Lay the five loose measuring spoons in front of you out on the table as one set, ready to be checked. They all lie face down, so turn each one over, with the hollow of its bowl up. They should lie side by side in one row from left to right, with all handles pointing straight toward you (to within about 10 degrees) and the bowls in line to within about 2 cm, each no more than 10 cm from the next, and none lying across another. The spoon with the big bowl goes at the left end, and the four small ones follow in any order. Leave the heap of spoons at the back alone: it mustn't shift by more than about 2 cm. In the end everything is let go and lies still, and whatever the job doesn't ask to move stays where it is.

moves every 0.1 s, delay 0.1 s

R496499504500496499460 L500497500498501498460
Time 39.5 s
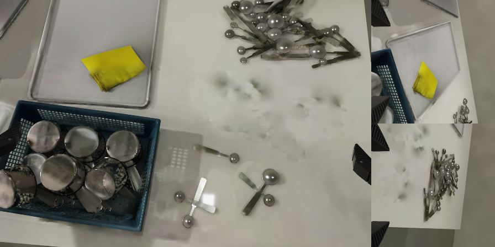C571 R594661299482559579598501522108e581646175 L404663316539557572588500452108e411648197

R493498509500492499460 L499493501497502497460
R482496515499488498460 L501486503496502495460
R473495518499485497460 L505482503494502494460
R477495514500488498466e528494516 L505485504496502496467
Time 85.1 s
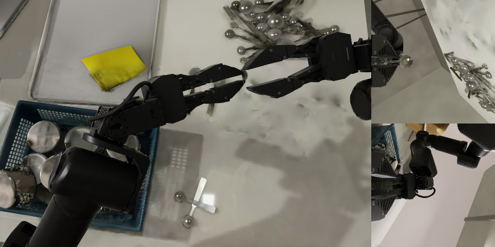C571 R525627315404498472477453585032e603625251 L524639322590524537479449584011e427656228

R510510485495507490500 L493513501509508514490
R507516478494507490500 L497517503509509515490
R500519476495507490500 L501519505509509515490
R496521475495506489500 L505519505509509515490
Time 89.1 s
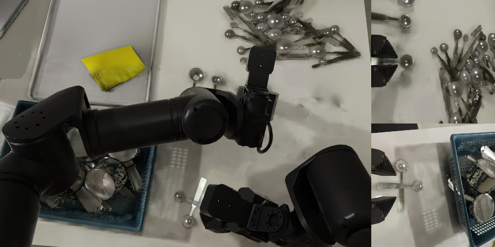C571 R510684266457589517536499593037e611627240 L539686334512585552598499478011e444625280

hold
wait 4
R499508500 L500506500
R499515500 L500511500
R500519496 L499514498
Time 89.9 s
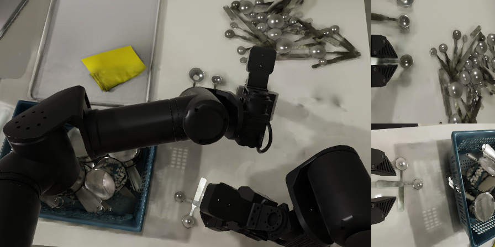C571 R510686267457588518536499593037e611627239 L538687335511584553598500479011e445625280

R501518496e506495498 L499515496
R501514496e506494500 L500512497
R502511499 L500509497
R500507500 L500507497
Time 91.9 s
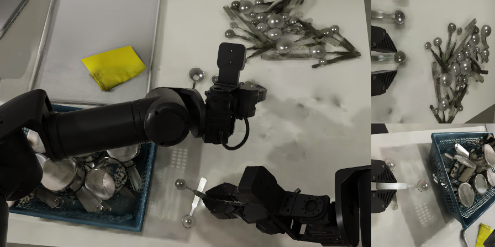C571 R510679271435574518544518588011e627613227 L537680336538577551592474471033e428624278

R514471528496509516490 L489471500500505483500
R515472531496509517490 L486472502500504483500e465503481
R515474531496509517490 L486472502500504482500e468504480
R515476532496509516490 L485474502500504482500
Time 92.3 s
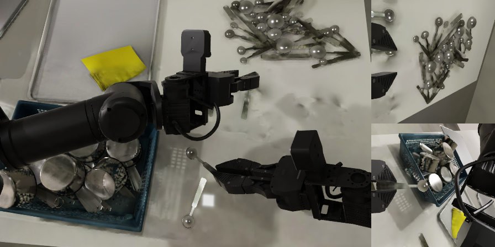C571 R514665283420556522547535581011e633603219 L533667337560564548580452464038e413623272

R514476533496509516490 L484474503500504483500
R514477534497509517490 L484474503500504483500
R513477534497509517490 L483473504500504483500
R513478534496509517490 L483474504500504483500
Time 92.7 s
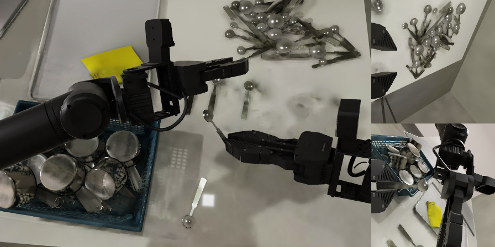C571 R519654296412536530545551573011e634601217 L527655339578545544562433459038e402621266

R511477536496508518490e495516500 L483475506500504483500
R511478536496508518490e493520501 L483476506499503484500
R510477536496509518490 L483476506499503484500e493504489
R509476536496509517490 L485475505500504483500e496506491
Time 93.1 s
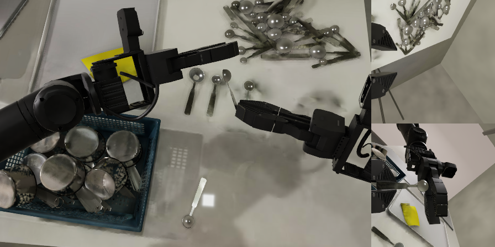C571 R523644310409514539538567564011e632606218 L521642340589523539540420454038e397620262

R508476536497508517490 L485475506500504483500
R505475536497508518490 L489474504500504483500
R503474536497509518490 L493473504500503483500
R498476529497509518490 L501479500499504483500
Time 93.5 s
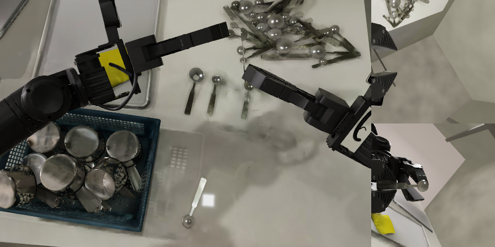C571 R526634325414494550527579556011e628614220 L517629342595498532515414451038e397621260

R495478522497508518490 L506484499500504483500
R494488511497505514490e485524498 L506494499500503488500
R496495505498504509490e488518495 L504500499499502493500
R498497503498503507490 L502501499499501494500
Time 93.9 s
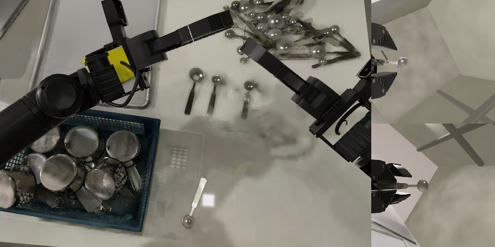C571 R524627332422478558514585551011e622623222 L519622342594478527494413450038e402625262

R498497501498502505490 L502502498499501496500e508510497
R499498501 L501504499
L499502501
L499503500
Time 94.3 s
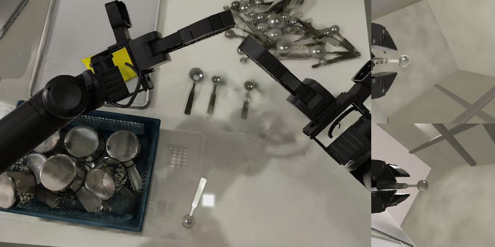C571 R524626333424475561511587549011e621626221 L519621342593474526490414451038e404628262

L500503499
L500503499
L500502499
L500502499
L500502499
L500502499
L500502499
hold
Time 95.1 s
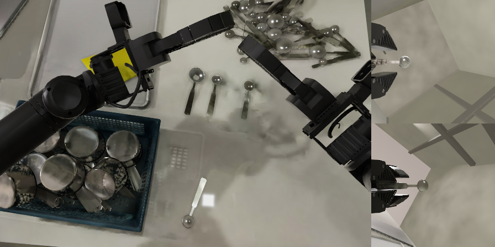C571 R524626333425475561511587549011e621626221 L519622342593474526490413451038e404628261

hold
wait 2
L504499499
L508499498
L510499497
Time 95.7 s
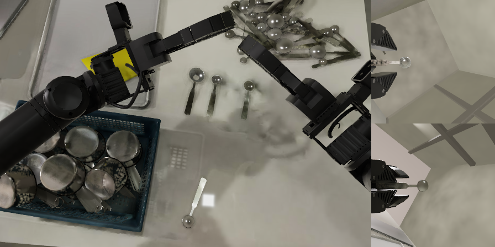C571 R524626333425475561511587549011e621626221 L520622342593474527490413451038e404628262

L508500497
L506501498
L506501498
L505501498
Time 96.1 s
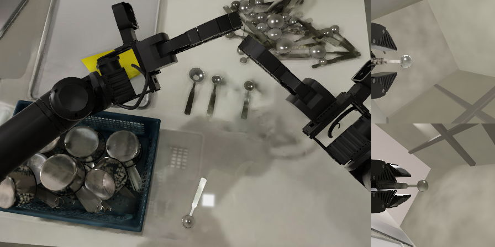C571 R524626333425475561511587549011e621626221 L523621341593474527490413451038e406629262

L505500498
L505500498
L504501498
L502501499499500500463
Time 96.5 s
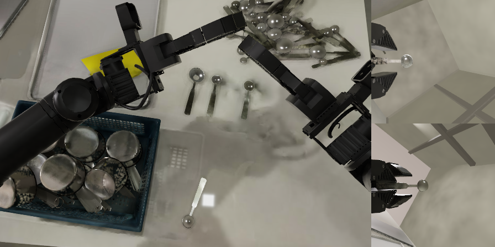C571 R524626333425475561511587549011e621626221 L524621341593474527490413451038e406630262

L502501499499500500463
L501500499500500500473
L501500499500500500490
L501500499500500500490
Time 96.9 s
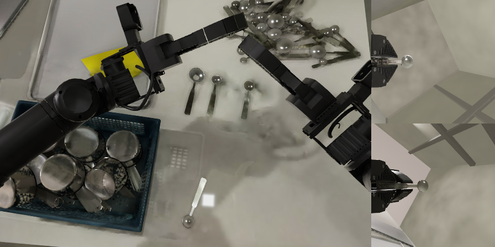C571 R524626333425475561511587549011e621626221 L525621341593474527490413451012e407630262

L501500499500500500490
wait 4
R500500499500500500518
R500500499500500500518
R500500500500500500515
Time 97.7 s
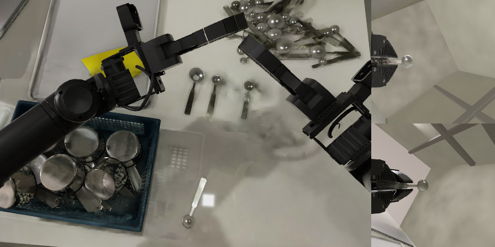C571 R524626333425475561511587548017e620626221 L525621341593474527490413451012e407630262

R500499500501500500506
hold
hold
hold
